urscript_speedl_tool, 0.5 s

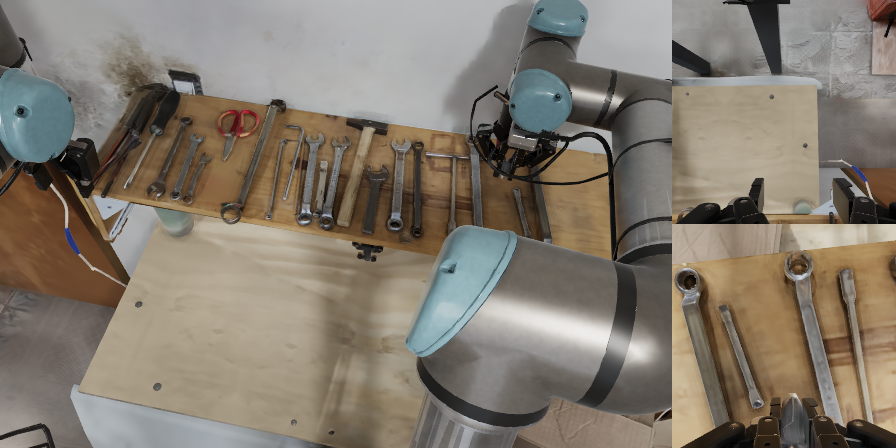R 303 744 672, 0 100 0, -95 0 32, 20. L -385 605 517, 0 100 1, -98 0 21, 60. Camera 1085, 0 80 60, 100 0 0

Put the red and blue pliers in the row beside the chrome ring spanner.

speedl(in_tool([-0.001, 0.000, 0.051, 0.00, 0.00, 0.00]), a=5) # right
rq_move(255) # right
speedl(in_tool([0.000, 0.000, 0.000, 0.00, 0.00, 0.00]), a=5) # left
rq_move(81) # left
